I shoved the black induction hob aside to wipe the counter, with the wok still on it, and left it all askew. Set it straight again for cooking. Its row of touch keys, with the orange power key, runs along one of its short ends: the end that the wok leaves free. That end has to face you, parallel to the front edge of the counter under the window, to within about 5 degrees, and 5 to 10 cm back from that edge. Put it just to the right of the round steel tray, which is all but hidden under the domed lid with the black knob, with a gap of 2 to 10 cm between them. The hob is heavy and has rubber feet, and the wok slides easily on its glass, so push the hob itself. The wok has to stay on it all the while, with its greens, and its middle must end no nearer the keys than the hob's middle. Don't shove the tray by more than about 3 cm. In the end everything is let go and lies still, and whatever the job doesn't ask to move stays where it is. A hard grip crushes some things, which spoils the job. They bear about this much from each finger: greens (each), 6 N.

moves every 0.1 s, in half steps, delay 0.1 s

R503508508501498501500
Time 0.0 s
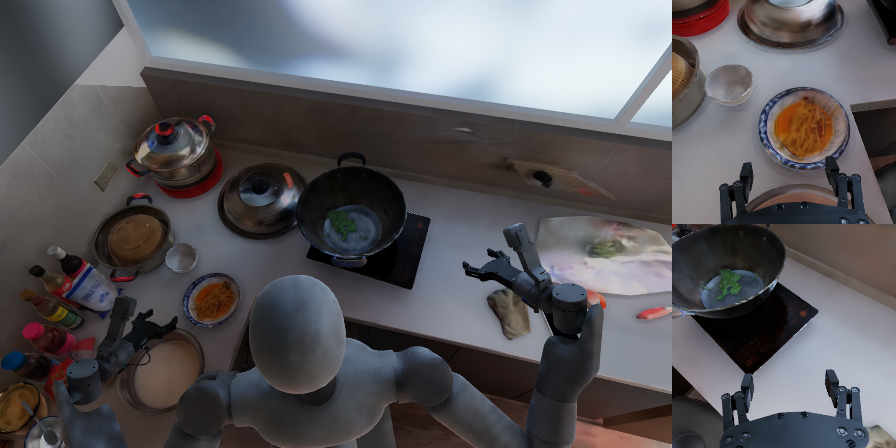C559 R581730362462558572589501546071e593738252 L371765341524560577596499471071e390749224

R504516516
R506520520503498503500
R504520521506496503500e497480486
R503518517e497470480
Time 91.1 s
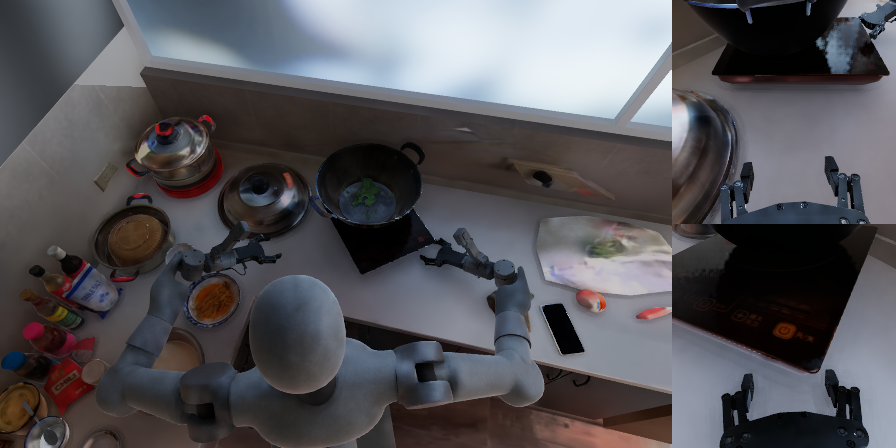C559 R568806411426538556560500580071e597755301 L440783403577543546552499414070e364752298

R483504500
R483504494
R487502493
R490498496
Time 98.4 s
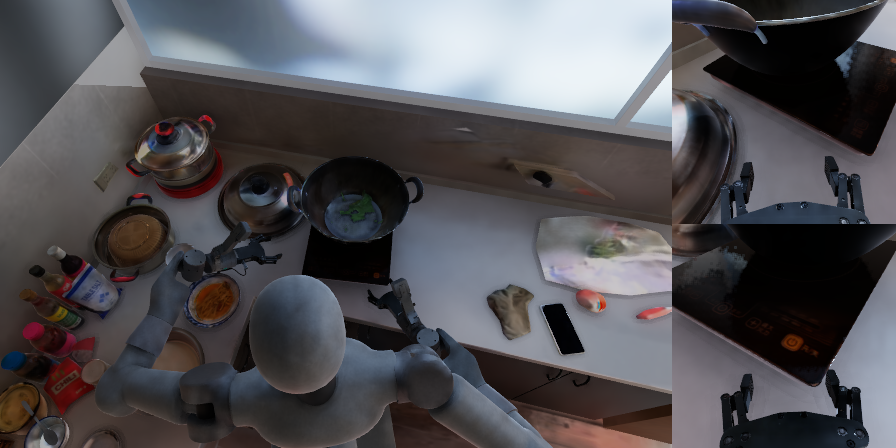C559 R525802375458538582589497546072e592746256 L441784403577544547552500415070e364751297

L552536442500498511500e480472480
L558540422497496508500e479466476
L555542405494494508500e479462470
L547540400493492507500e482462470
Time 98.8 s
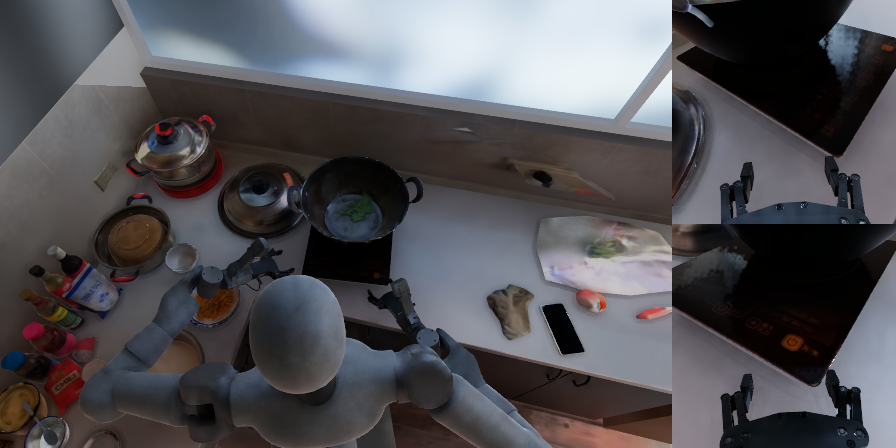C559 R525802375458538582589497546072e592747256 L451791391571549550556503417070e360746293

L537534404490490504500e484466473
L525524421492492503500e487472479
L516512448496496501500e493482487
L506504477e497492494
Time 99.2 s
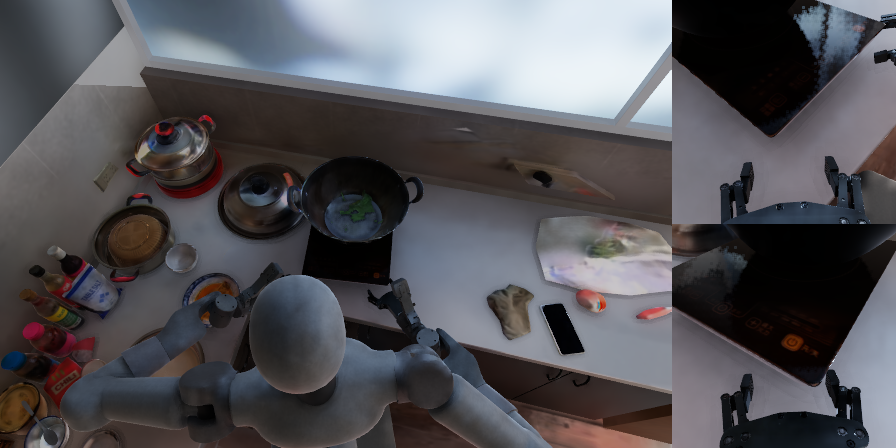C559 R525802375458538582589497546072e592747256 L458797374566554552561501421070e357740289

L500502494
hold
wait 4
R506500497500498500500 L506506508
R511500494500496500500 L511512517
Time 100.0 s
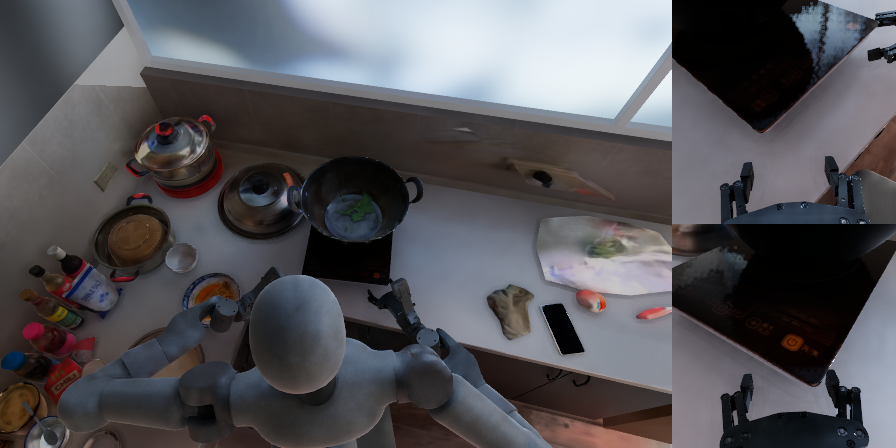C559 R525802375458538582588497547072e592746256 L458797372566554552561500421070e357739288

R514502494500496500500 L511514517
R521506496500496500500 L511516517
R528510494497496500500 L513520516
R533512493497496497500 L516520516
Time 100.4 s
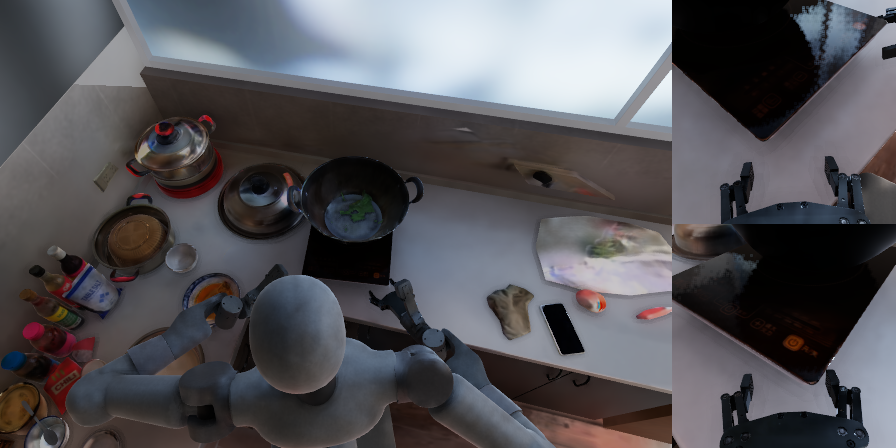C559 R526800374453537580586498551072e593743256 L461800375566554552561500421070e359743292

R533510493499496499500 L516522516
R534512494499496499500 L516522516
R535512496499494499500 L517520514
R537510497499494499500 L518520516
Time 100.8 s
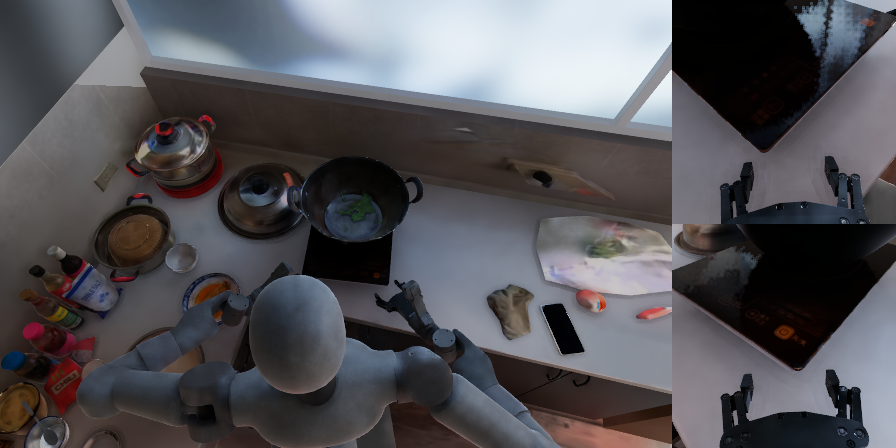C559 R530801372449536578583499556072e594740255 L464804379566554552561500421070e361747295

R533510499 L514516511
R533512499499498499500 L510512510
R535510499497494500500 L510512510
R541512501499494499500 L513512510
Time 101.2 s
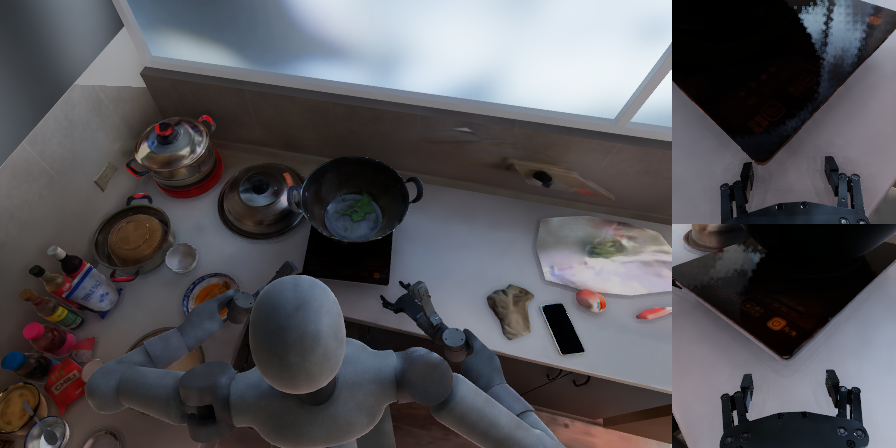C559 R534801371444536575580499560072e595737255 L467806381566554552561500421070e363750298

R540510500499494499500 L511508506
R538512499499494499500 L508504503
R538510501499496499500 L506504503
R531510503499498499500 L506504503
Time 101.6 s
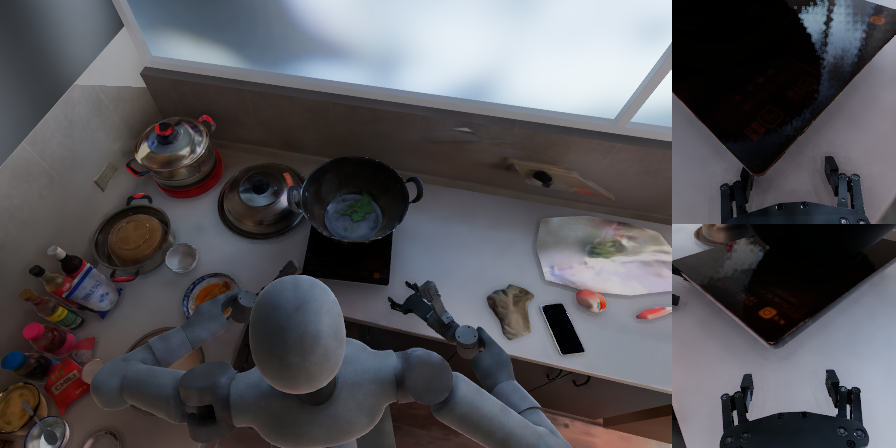C559 R540802370440536571576499565072e596736256 L469807382566554552561500421070e365751300

R528508503499498499500 L504502501
R527506501499498499500e497506500 L504502501
R528506503500498500500e497508500 L504502501
R527506504 L506500500
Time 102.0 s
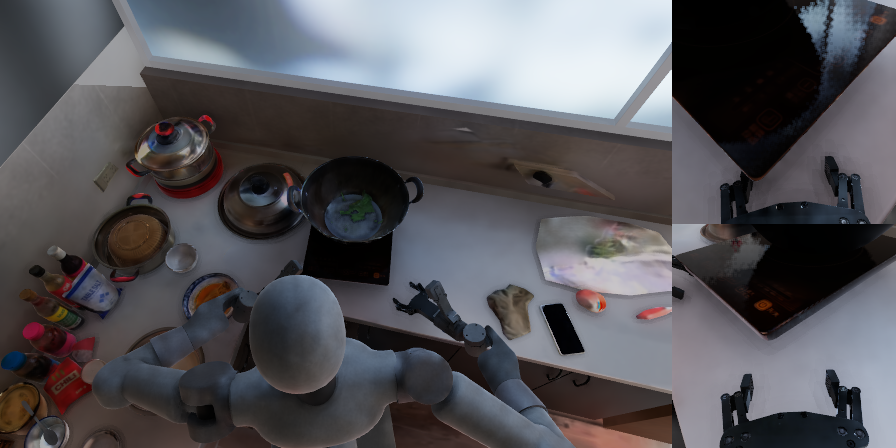C559 R543802370436536568573500568072e597735257 L469808382566554552562500421070e365752301

R527506504499500499500 L504500499
R523506503499498499500 L504500499
R521506504 L506498500
R521506504500500500500 L506496500
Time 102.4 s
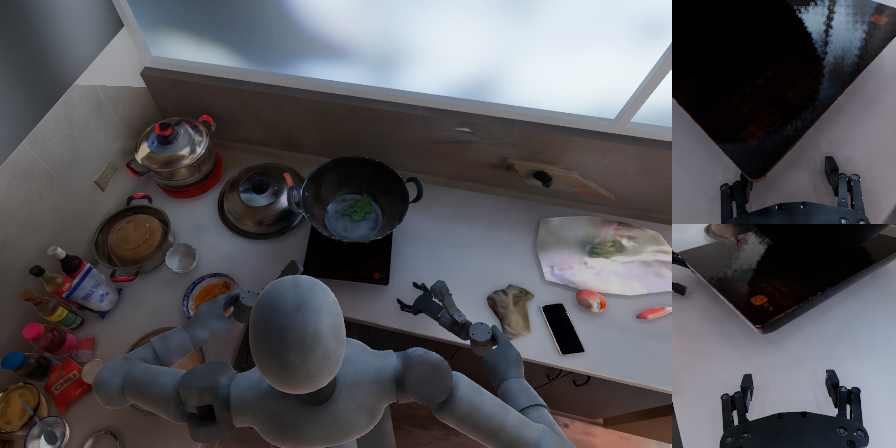C559 R546803369435536567572500570072e597736258 L470808382566554552562500421070e365752301

R520504506 L506496500
R520506506 L506494500
R517504503499500499500 L506494500
R517504503 L506494500
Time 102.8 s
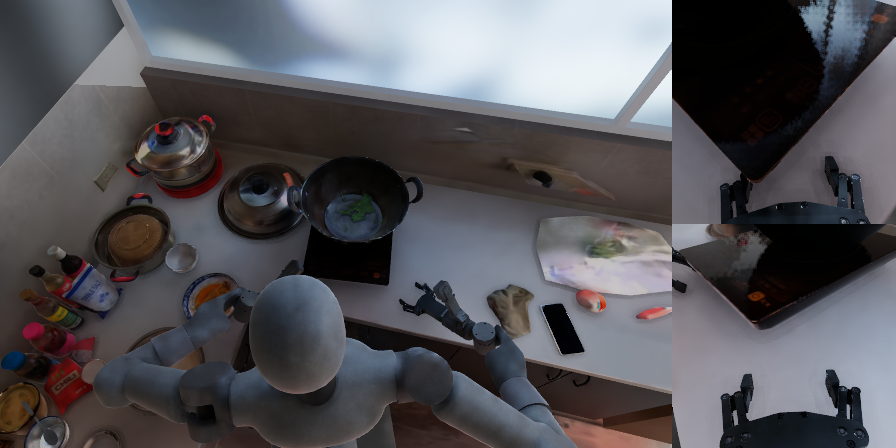C559 R548803369434535566570500571072e597736258 L470808382566555552562501421070e366752301

R517504506 L508492500
R514504503 L508490500
R511504503 L508488500
R510504504 L510486501
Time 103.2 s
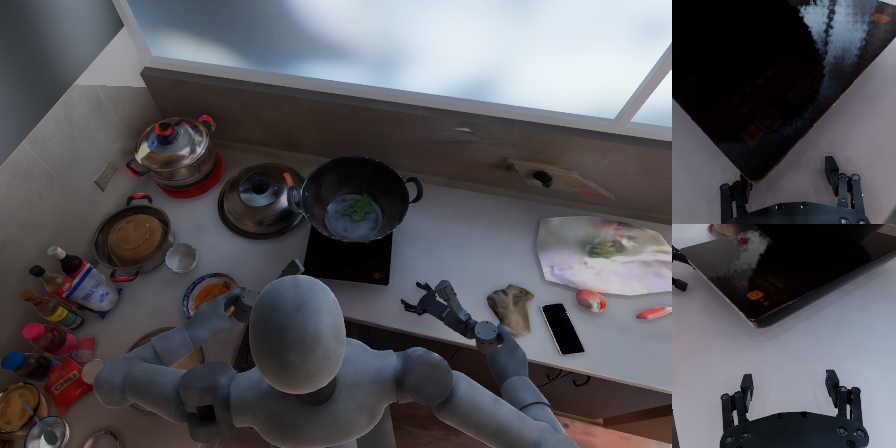C559 R549803369433536565570500572072e598735259 L470808382565555552562501422070e366752301

R510504504 L510486501
R510504504 L510484501
R507504501 L510480501
R504502501 L510478501
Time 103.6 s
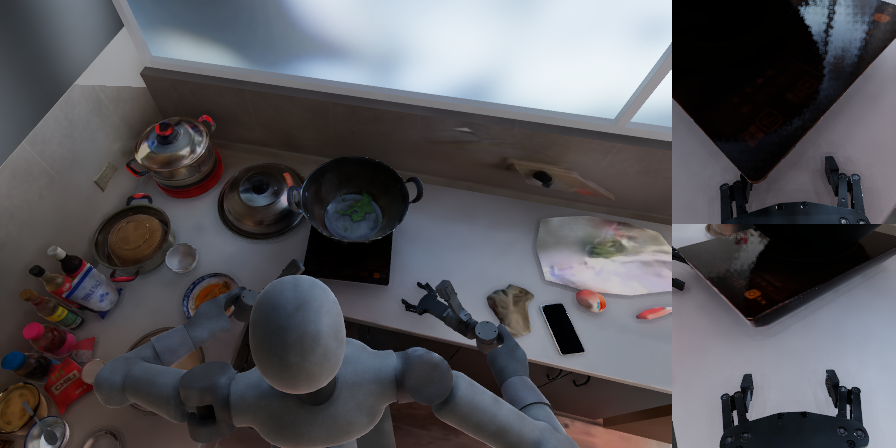C559 R550803370434536566570500571072e598735259 L470808382565556552562500422070e366752301

L511478503
L511478503
L511480503
L511480503
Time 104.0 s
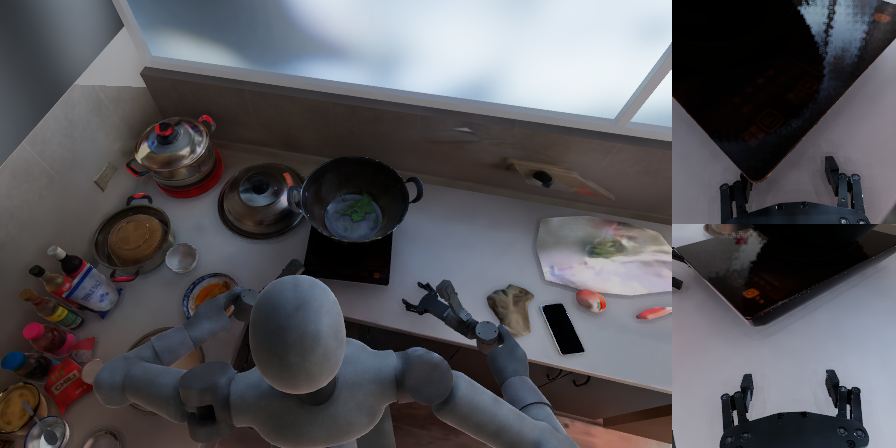C559 R550803370434536566571500571072e598735259 L470808382565556551562500422070e366752301

L511480503
L511480503
L511480503
L508482506
L507486507
L504486507
